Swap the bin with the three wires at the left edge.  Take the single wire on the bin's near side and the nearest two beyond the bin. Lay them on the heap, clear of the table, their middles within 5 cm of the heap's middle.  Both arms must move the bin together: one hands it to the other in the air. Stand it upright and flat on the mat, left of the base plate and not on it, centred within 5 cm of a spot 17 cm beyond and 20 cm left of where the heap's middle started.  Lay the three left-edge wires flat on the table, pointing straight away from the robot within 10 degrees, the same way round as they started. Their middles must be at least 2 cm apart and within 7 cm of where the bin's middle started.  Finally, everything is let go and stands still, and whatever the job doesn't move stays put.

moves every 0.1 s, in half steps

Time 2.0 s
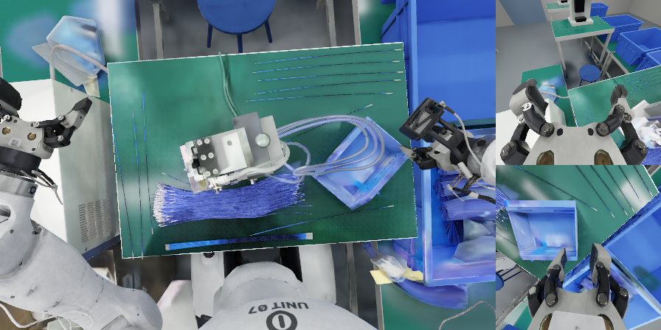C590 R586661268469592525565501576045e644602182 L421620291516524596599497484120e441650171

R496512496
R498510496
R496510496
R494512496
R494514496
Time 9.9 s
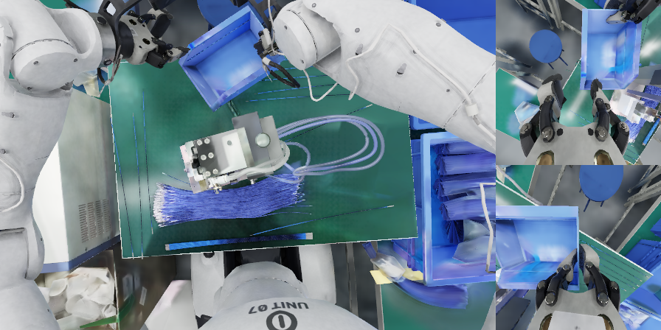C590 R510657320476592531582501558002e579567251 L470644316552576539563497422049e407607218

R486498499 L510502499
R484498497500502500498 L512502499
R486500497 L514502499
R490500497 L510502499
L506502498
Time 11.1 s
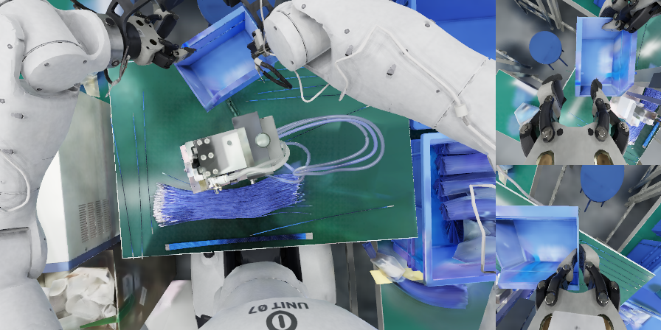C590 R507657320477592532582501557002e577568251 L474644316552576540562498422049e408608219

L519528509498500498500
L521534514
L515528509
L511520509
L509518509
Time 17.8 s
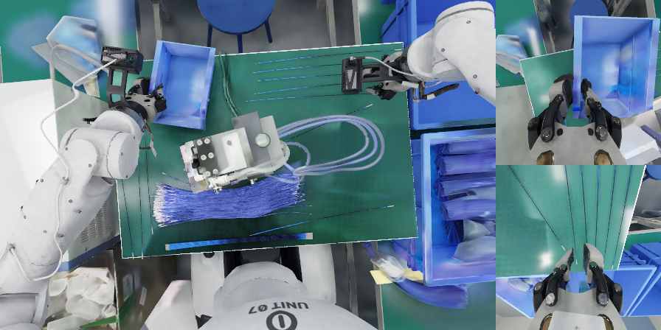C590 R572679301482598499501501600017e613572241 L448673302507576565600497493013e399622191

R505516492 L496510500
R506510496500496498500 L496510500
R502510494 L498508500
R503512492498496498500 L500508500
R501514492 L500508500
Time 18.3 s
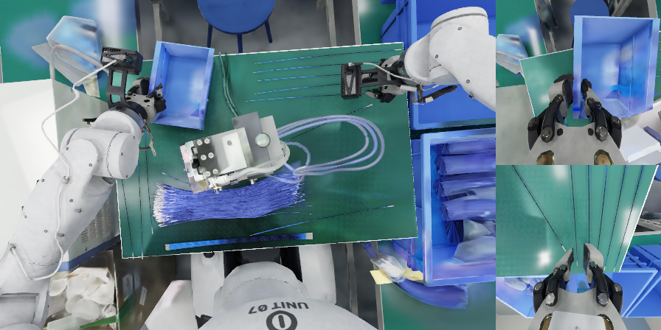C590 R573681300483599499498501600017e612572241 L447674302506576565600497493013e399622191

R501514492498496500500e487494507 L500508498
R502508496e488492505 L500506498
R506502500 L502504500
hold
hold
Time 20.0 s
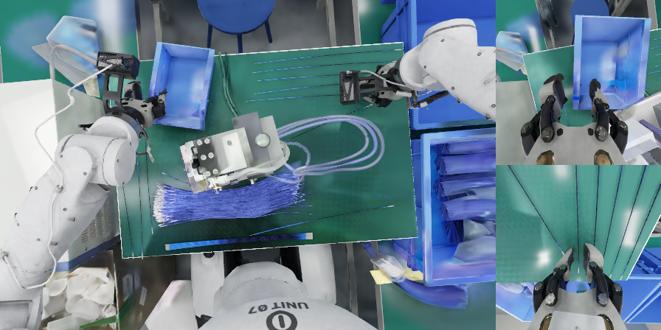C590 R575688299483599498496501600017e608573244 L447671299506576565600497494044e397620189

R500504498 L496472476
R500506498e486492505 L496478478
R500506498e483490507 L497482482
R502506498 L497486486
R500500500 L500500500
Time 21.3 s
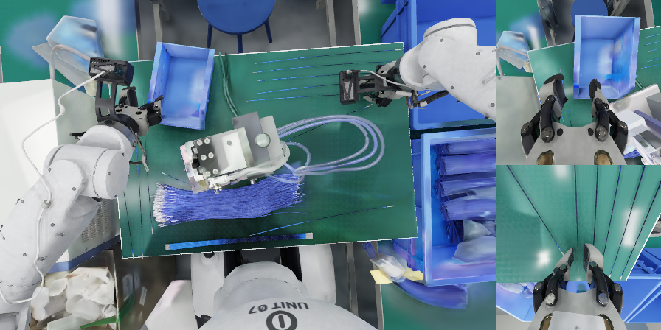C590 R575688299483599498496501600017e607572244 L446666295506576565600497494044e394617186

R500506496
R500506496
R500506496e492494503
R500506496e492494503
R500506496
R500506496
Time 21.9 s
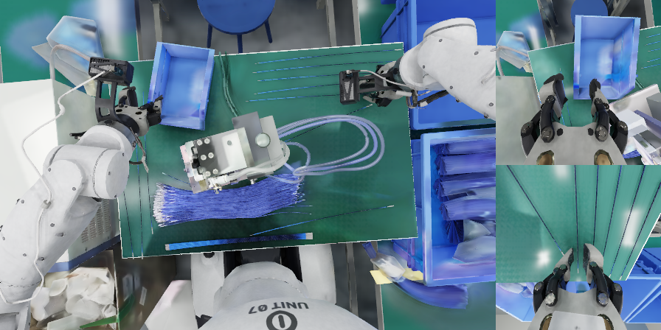C590 R574688299483599498496501600017e606572244 L446666295506576565600497494044e394617186

R500506496
R500506496
R500506496
R500506496
R500506496
R500506496
R500506496
R500506496
R500506496
R500504496
R500504496500500500483
R500506496500500500483
R500504496500500500492
R500502496
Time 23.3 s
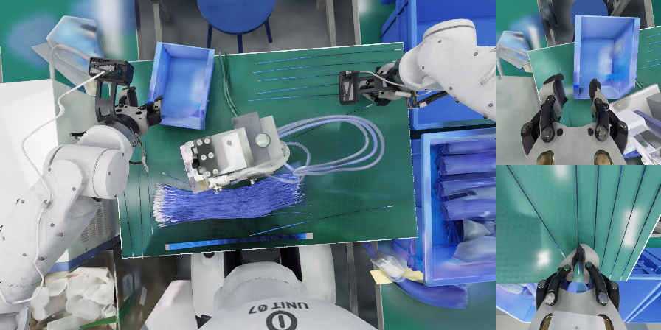C590 R574689299483599498496501600001e606571244 L446666295506576565600497494044e394617186

hold
hold
R500490498
R500478498
R511464491
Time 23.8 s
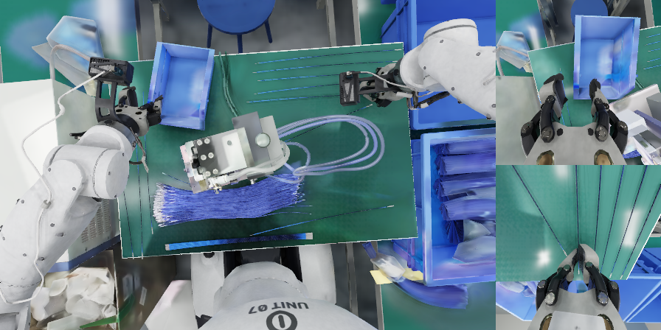C590 R575687298483599498496501600001e607570244 L446666295506576565600497494044e394617186

R519456483
R515470487e509468487
R504486498e496482498
R500496502
R500496502
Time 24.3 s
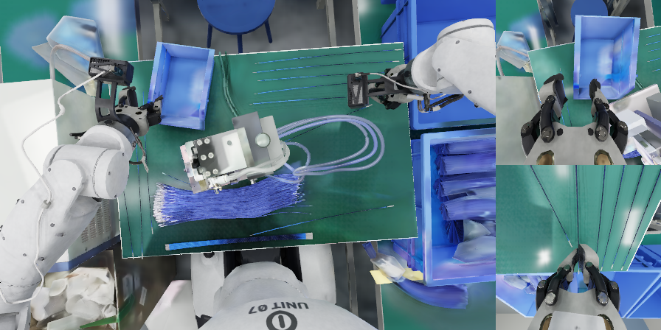C590 R577682296483599498496501600001e609565241 L446666295506576565600497494044e394617186

R498496502
R498496502
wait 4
R516498497
R535498492
R555496484
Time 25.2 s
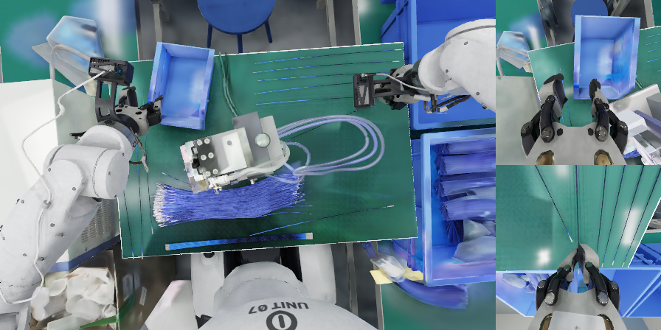C590 R581682295483599498496501600001e611564239 L446666295506576565600497494044e394617186

R566494475500498500500
R562494476
R545496461e530480470
R534496442502498500500e533474462
R528496440
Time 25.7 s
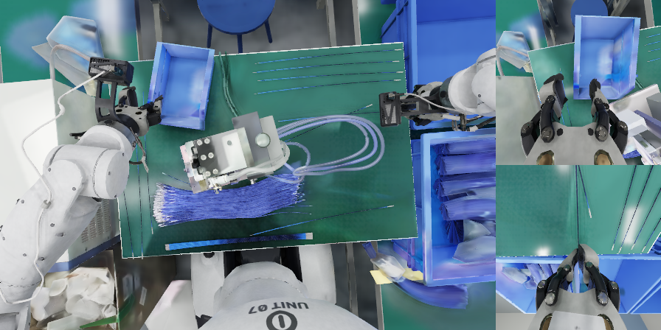C590 R593681285483599499494500600001e620561231 L446666295506576565600497494044e394617186

R516494437
R507494432
R503496424502500500500
R502498448
R502498446
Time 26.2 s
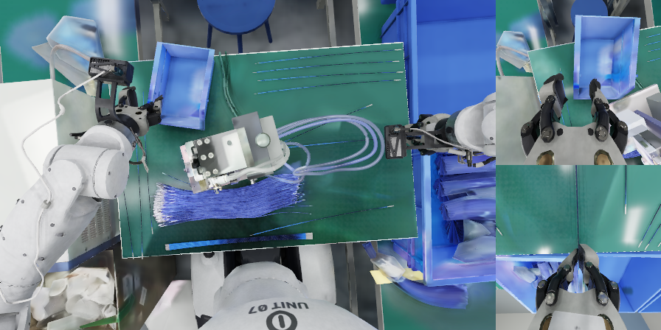C590 R595680270484599500494499600001e629558220 L446666295506576565600497494044e394617186

R504496438502498500500
R503498424
R502496450
R502496450502500502500
R504496438
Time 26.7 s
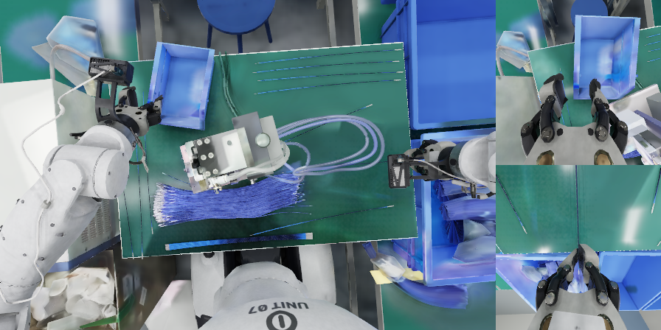C590 R596679257484599501493498600001e634556210 L446666295506576565600497494044e394617186

R502498422502500500500
R502496450
R485496453
R469496450
R469498450e503494484
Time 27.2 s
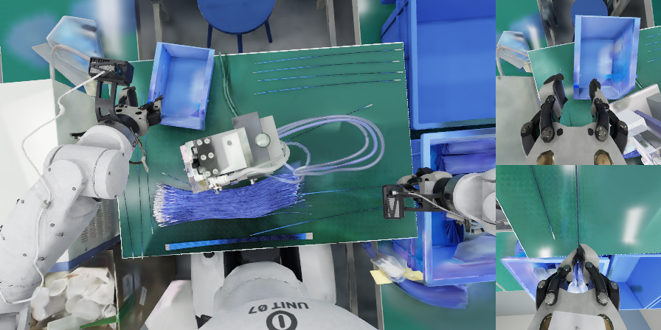C590 R593679241484599502493497600001e635552203 L446666295506576565600497494044e394617186

R456500471e508514495
R437500488502500502500
R421500486
R451500488
R451500490
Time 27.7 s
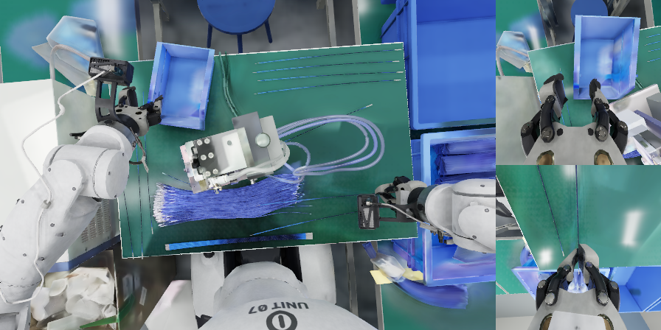C590 R580679237483598503492496600001e637557204 L446666295506576565600497494044e394617186

R440502494
R420502490
R443502490
R445502488
R436502491
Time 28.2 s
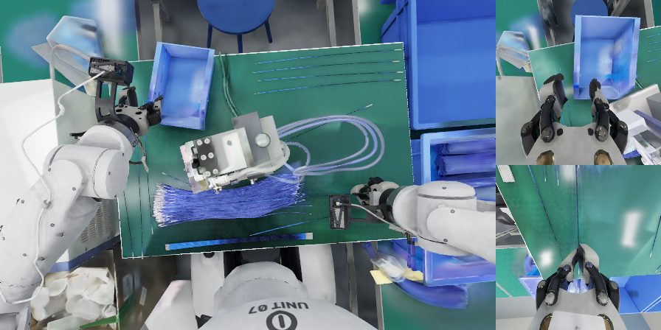C590 R565678237483598504494495600001e634564216 L446666295506576565600497494044e394617186

R425502487
R447502488
R447502490
R436502493e450516559
R426502493e441520564
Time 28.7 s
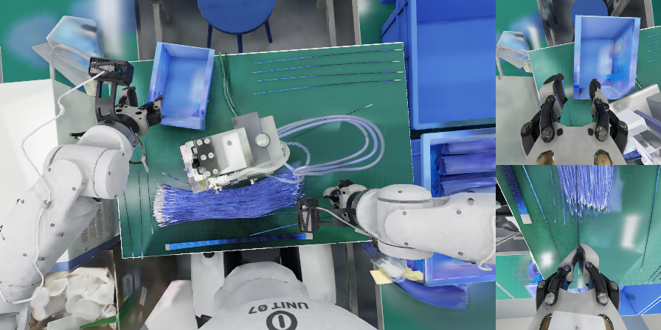C590 R549678235483598503493496600001e622565232 L446666295506576565600497494044e394617186

R448502494
R446502496502498500500
R436504499504502500500
R428504497
R448502498
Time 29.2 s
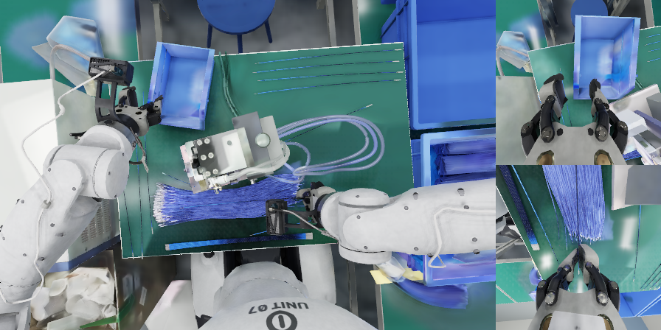C590 R534679235483598505494494600001e608569243 L446666295506576565600497494044e394617186

R458504499502500502500
R462508501
R466508498
R472506500
R478506500
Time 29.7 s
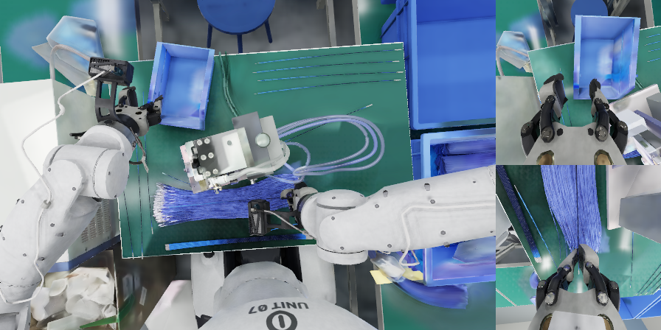C590 R525680235482598505494493600001e600571247 L446666295506576565600497494044e394617186

R482504501502500502500
R488504501e477490506
R490504499e474486506
R492506503
R490506503
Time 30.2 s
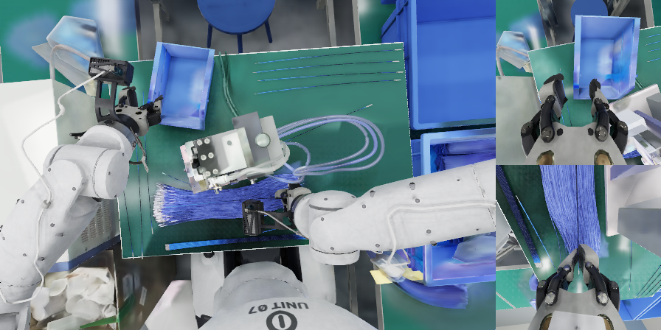C590 R522681235481598506494492600001e595570248 L446666295506576565600497494044e394617186

R488508501
R492506499
R496502500e488494503
Re490492501
hold
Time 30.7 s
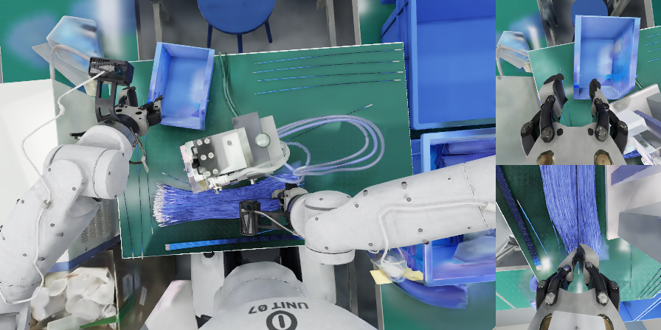C590 R521682234481598506494493600001e593570249 L446666295506576565600497494044e394617186

hold
hold
R500500502500502500515
R500500500500502500515
R500500500500500500511
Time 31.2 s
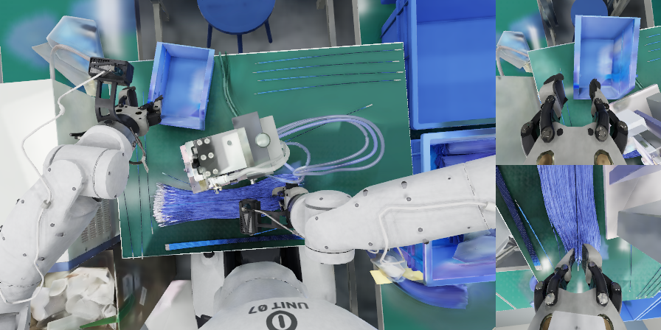C590 R521682235481598506495492600013e593570249 L446666295506576565600497494044e394617186

hold
hold
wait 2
R512496501
R522490500
R548486499498500498500
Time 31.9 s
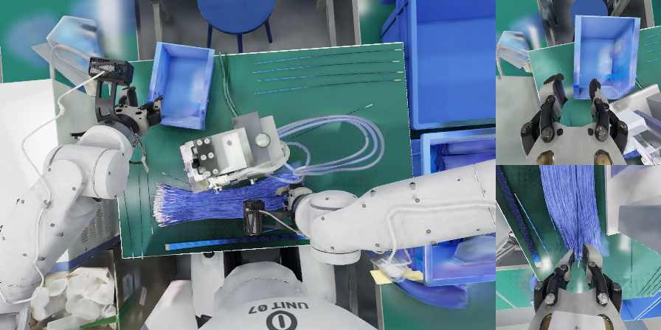C590 R525681234481598506494493600014e596568248 L446666295506576565600497494044e394617186

R566486501
R552490504498500498500
R552494502
R564496503498498498500
R576498499
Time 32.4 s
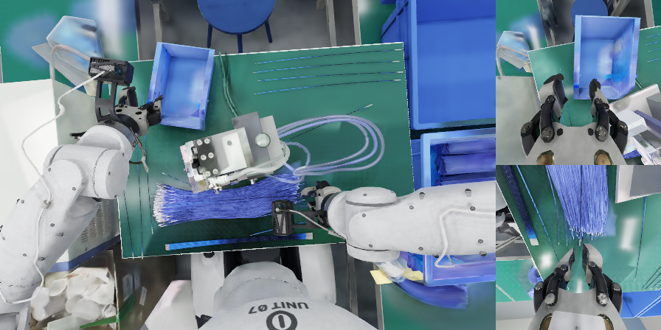C590 R540679235483598503492495600014e610563240 L446666295506576565600497494044e394617186

R550496502
R550498502
R562498504
R576500503498502500500
R552498504
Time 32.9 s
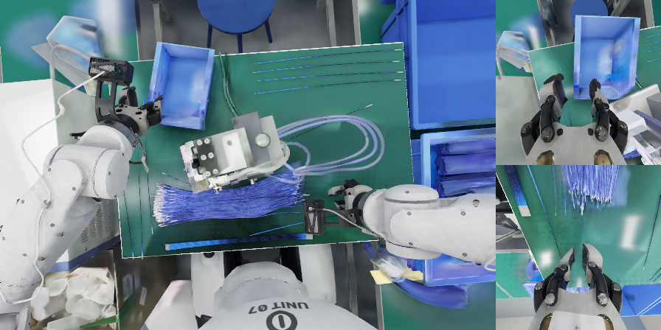C590 R554679235483599503492496600014e622561230 L446666295506576565600497494044e394617186

R552498508
R564498509
R574498509
R549498510
R542498525500498500500e523502464
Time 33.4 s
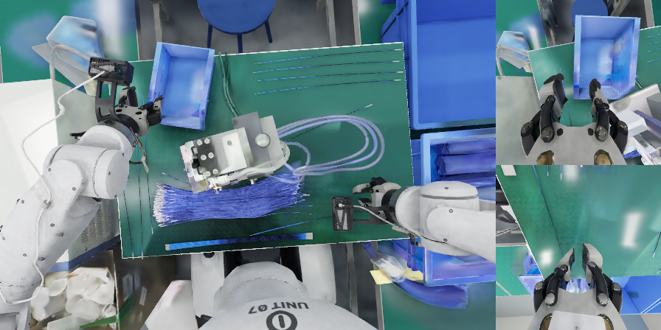C590 R569679236483599501491497600014e632559216 L446666295506576565600497494044e394617186

R549500540500492500500e518502469
R538500537
R513500547500492498500
R496502562496484498500
R493502566500486498500
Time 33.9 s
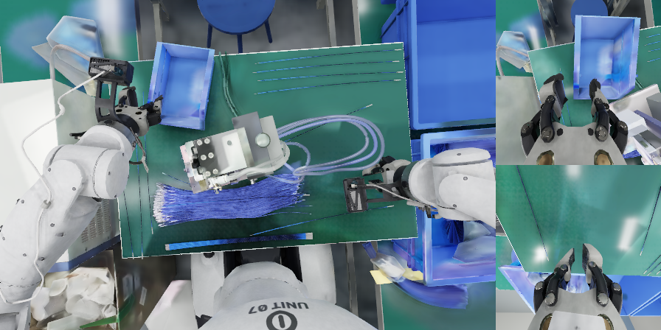C590 R573679248484599499482498598014e631559218 L446666295506576565600497494044e394617186

R486504559498486500500
R480504563496484500500
R477504573498484498500
R483504549500488498500
R485506549500490500500
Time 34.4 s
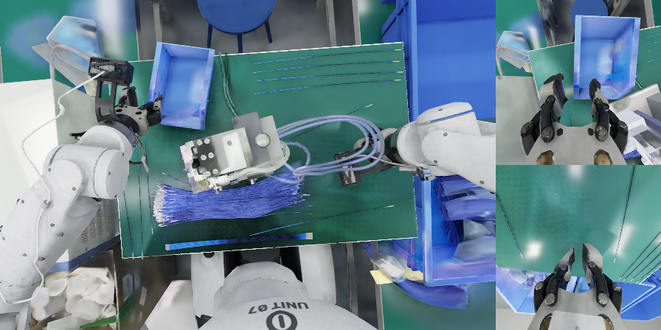C590 R569679263484599495470500595014e621559229 L446666295506576565600497494044e394617186

R482508559498490500500
R479506571498492498500
R485506549498494498500
R487508541500496500500
R489508537
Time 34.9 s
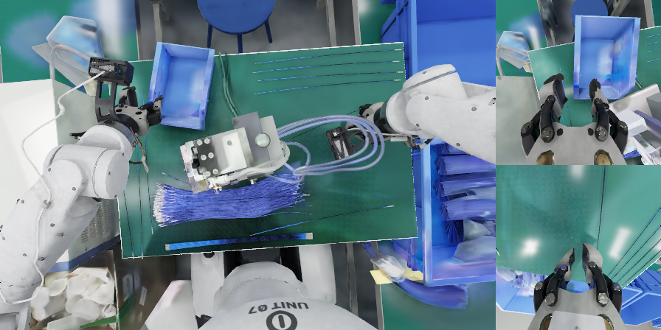C590 R565681276485599493465501594014e613561237 L446666295506576565600497494044e394617186

R491506535
R492506530500498500500
R494506524
R495504518
R497504512e477494510
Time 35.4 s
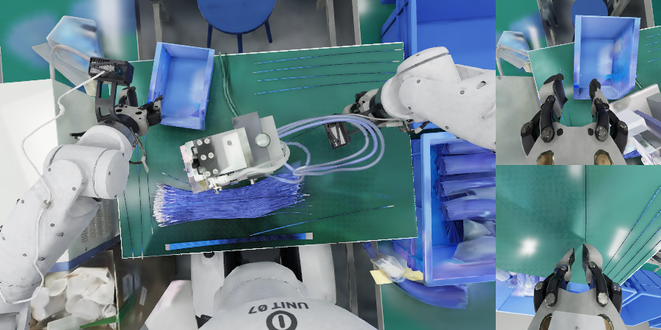C590 R563682282485599493464501593014e609563241 L446666295506576565600497494044e394617186

R495502512e477492510
R501502514
R499502514
R497504510
R497502508
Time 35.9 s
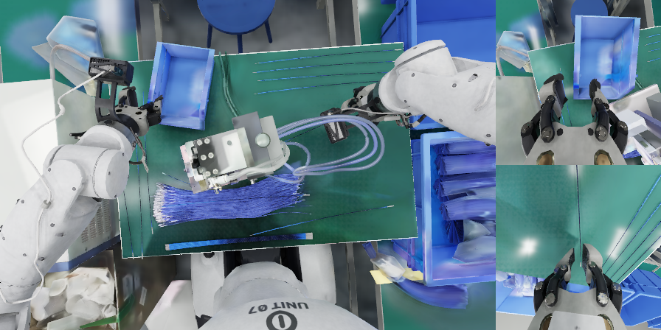C590 R563683285485599493464501593014e606563242 L446666295506576565600497494044e394617186

Re486494505
Re488492503
hold
hold
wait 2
R500510502500498500500
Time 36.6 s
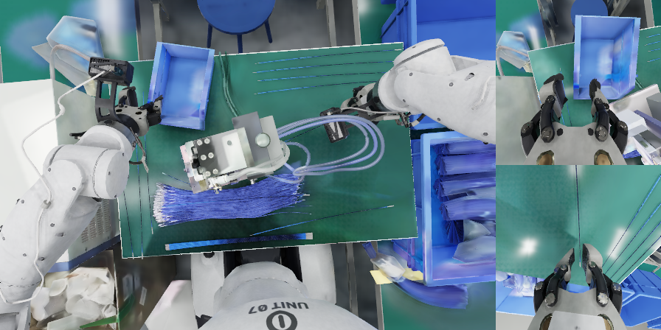C590 R563683285485599493463501593014e604562243 L446666295506576565600497494044e394617186

R502520502
R502524500
R502522500
R500516500
R498510498e483498507
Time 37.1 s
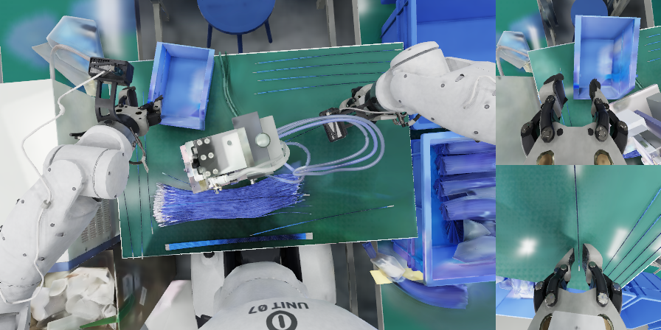C590 R563687286485599493463501593014e603565244 L446666295506576565600497494044e394617186

R498506498e484494505
R502506498
R502506500
R500506500
R500508498
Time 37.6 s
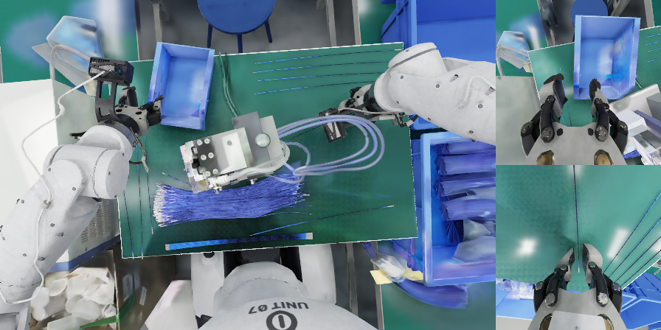C590 R563688286485599493463501593014e601565245 L446666295506576565600497494044e394617186

R500508498
R500504498500498500486
R500504498500498498486e490496503
R498504496500500498494e490496503
R498502496
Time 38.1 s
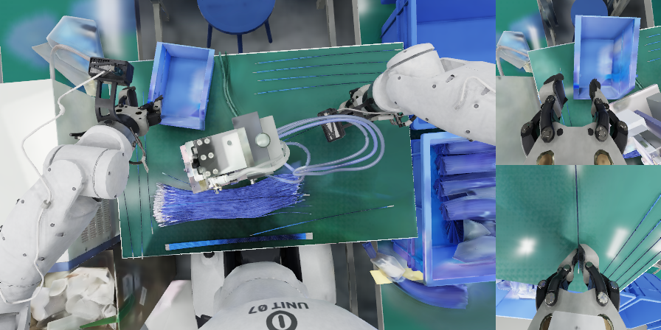C590 R563689286486599493463501593001e600564245 L446666295506576565600497494044e394617186

R500502496
R500502496
R500494496
R500488498
R512490507
R521494514
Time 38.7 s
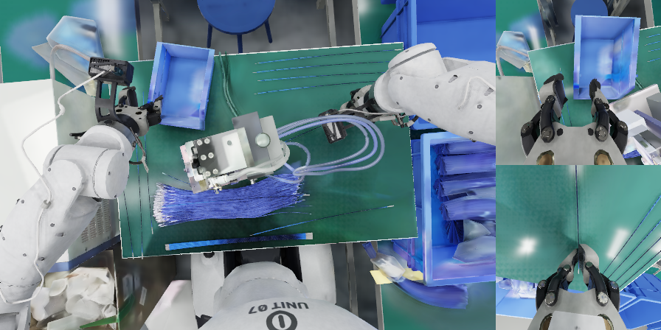C590 R563688285485599492462502593001e601564245 L446666295506576565600497494044e394617186

R540496523
R562498532e506500498
R581498544505502492500e506502498
R599500553507502486500
R579496544504504494500
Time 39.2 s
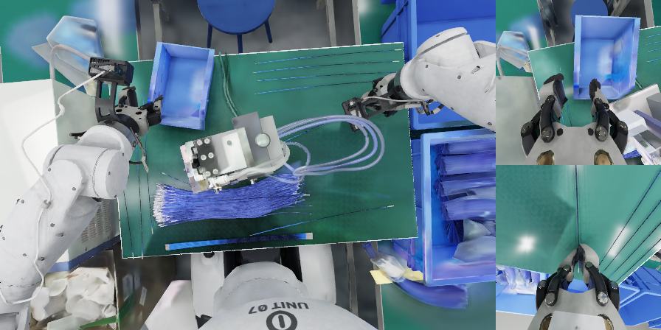C590 R577687292486599493462502593001e603565244 L446666295506576565600497494044e394617186

R552498528
R537498521
R527492512
R528486508e492486499
R529484510500500502500e488484501
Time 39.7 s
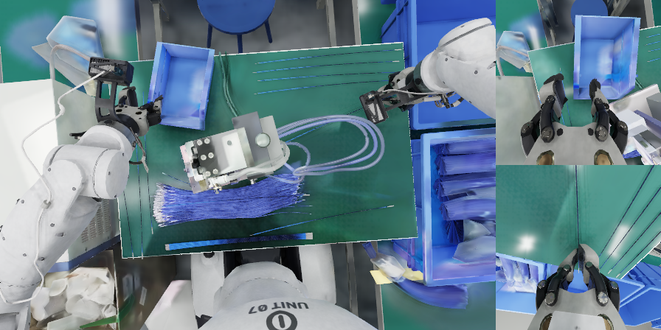C590 R584687294486599492463502593001e604566244 L446666295506576565600497494044e394617186

R525484512
R519488509
R518482507
R522476506
R516482505e494484498
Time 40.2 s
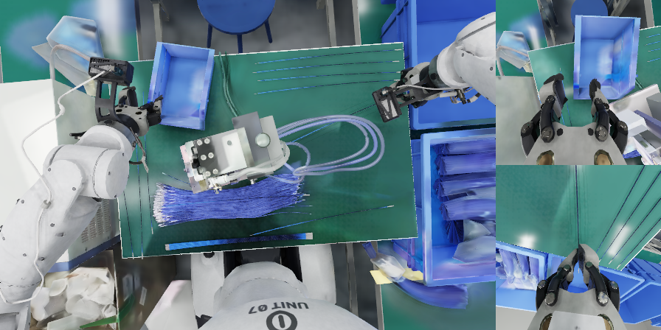C590 R590683296485599492462502593001e604563243 L446666295506576565600497494044e394617186

R506492504e490490501
R502496502
R500496504
R500496504
R500496504
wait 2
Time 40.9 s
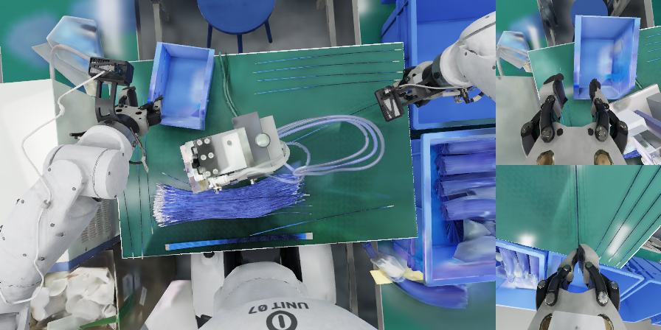C590 R590682296486599492462502593001e604562243 L446666295506576565600497494044e394617186

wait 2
R504498496500506500500
R509496491500512500500
R516494469500518500500
R519492451500524500500
R517494435500520502500
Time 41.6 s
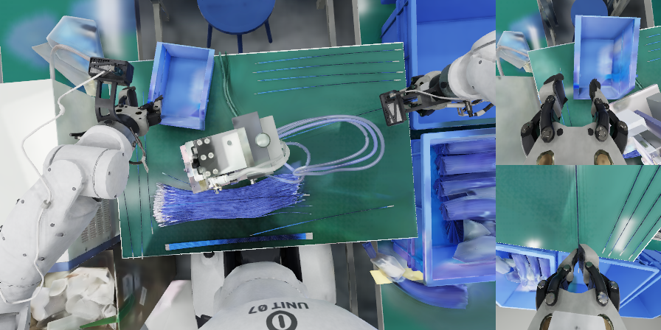C590 R593681291485599495474501597001e607558240 L446666295506576565600497494044e394617186

R509494428502512502500e527458464
R505496428502508500500e522462465
R505496426500506500500
R505496424500506502500
R504496422502506502500
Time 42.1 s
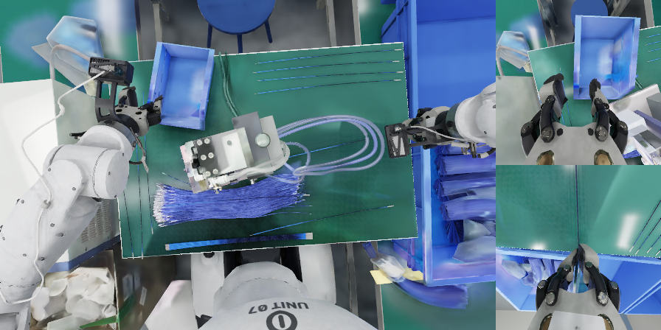C590 R595680272484599498483499598001e615550230 L446666295506576565600497494044e394617186

R502496448
R500498448500504500500
R504498440502506500500
R504498420500506502500e533486452
R502498448e527494464
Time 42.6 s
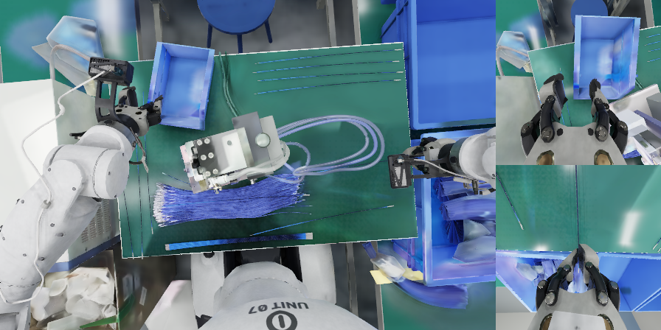C590 R596679257483599500487498599001e620545221 L446666295506576565600497494044e394617186

R496498450500504500500
R498496440502506500500
R498498420500506502500
R499498452
R477498460500502500500
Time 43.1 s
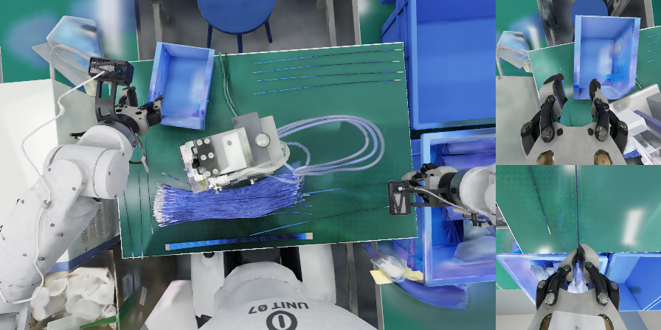C590 R596679244483599502491496600001e623543214 L446666295506576565600497494044e394617186

R457498459502504500500
R459500457e509502489
R454500477e510512499
R437500490
R421500488
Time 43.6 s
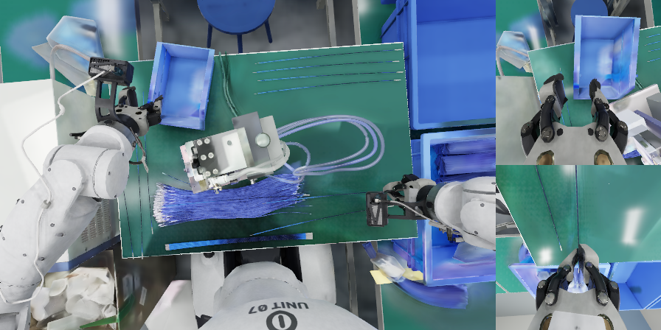C590 R583679238484599503493496600001e624544215 L446666295506576565600497494044e394617186

R447500490
R447500490
R436502491
R421502488
R447502490e496526528
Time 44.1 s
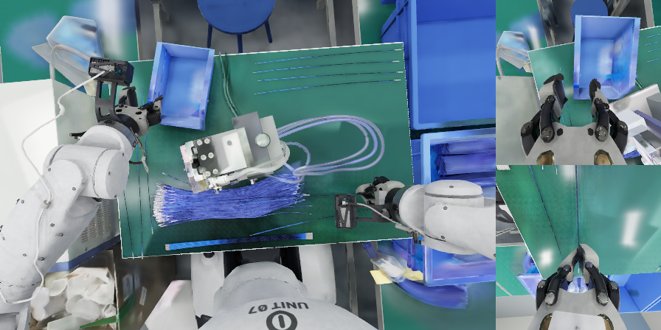C590 R568679237483599503493496600001e622549222 L446666295506576565600497494044e394617186

R449500490e492526530
R435500489
R423500489
R449502488
R449502490
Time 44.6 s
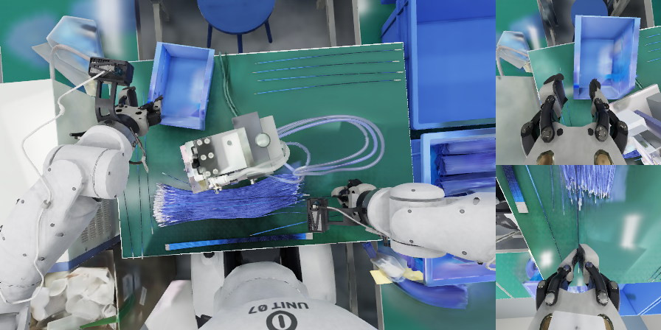C590 R554679236483599503493496600001e616554231 L446666295506576565600497494044e394617186

R436502491
R422500491502498500500
R448502492
R448502492500500502500e470526528
R438502496e462532533
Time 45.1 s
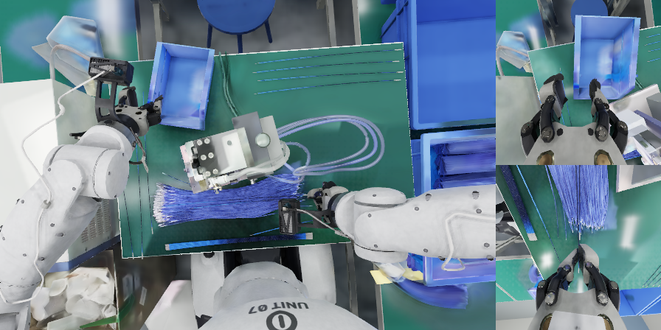C590 R540679235483598504494495600001e606559241 L446666295506576565600497494044e394617186

R430502493502500502500
R448502492
R460506493502500502500
R464508497
R468508494
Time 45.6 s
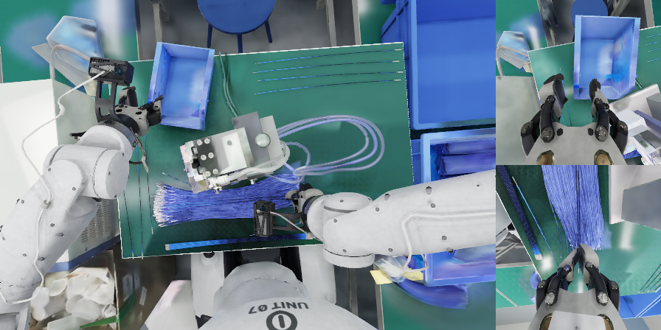C590 R528680234482598506495493600001e596563246 L446666295506576565600497494044e394617186

R474506496500502500500
R478504496
R482504497
R488502497
R490504499
